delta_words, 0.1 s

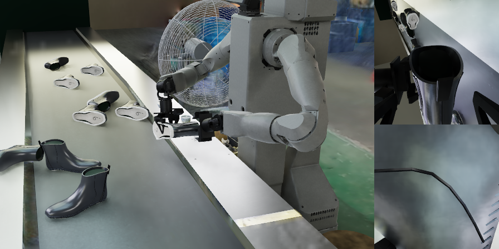R -89 719 1880, 7 95 -30, -78 -14 -62, 58. L 40 672 1796, -51 41 76, 12 90 -41, 84. Camera 854, 0 34 94, 100 0 0

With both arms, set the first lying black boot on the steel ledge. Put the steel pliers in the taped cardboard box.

R right 2 near 1 ccw 1 close 40 L right 13 up 11 near 28 tipnear 1 ccw 1 open 1
